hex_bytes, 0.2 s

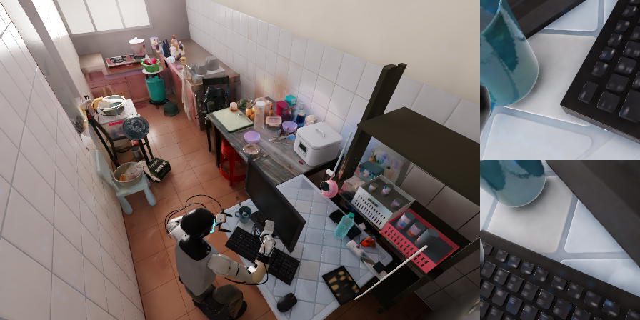R 121 1213 702, -14 59 80, 94 33 -8, 79. L -57 1238 760, 88 47 5, -9 26 -96, 81. Camera 1364, 0 68 73, 100 0 0

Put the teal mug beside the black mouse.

90A7259AC7C17B174E08E79E87C8A692D762545000
